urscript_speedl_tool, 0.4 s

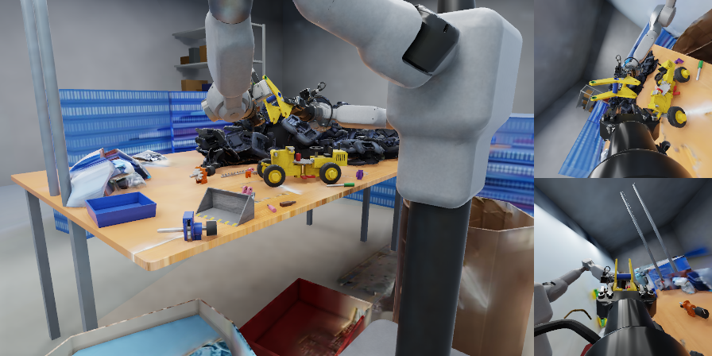R 32 22 1152, -61 -16 -78, -76 38 52, 55. L -22 56 1113, 24 17 95, 44 86 -27, 34. Camera 295, 0 23 97, 100 0 0

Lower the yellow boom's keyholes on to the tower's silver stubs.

speedl(in_tool([-0.023, -0.047, 0.001, 0.02, -0.48, -0.07]), a=5) # right
rq_move(213) # right
speedl(in_tool([-0.090, 0.024, 0.072, -0.40, -0.19, -0.03]), a=5) # left
rq_move(156) # left
